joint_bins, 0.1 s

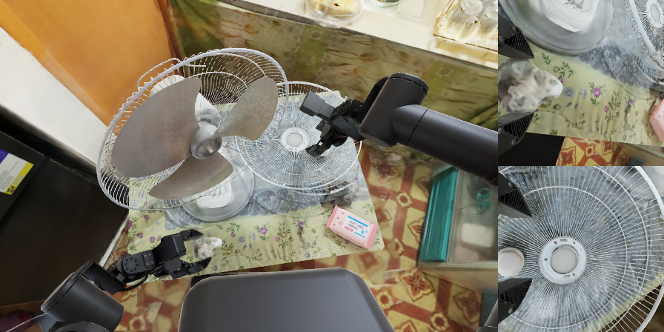R joints -86 -45 101 -94 -59 53 18, 527 -177 130, 22 22 -95, 90 -43 10, 73. L joints 49 45 1 -141 -4 31 -38, 198 151 82, 27 -60 -75, -91 -41 1, 67. Camera 143 21 898, 35 1 -94, 2 -100 0

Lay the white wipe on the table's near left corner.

130 126 126 125 125 127 123 172 132 128 133 130 129 124 127 107
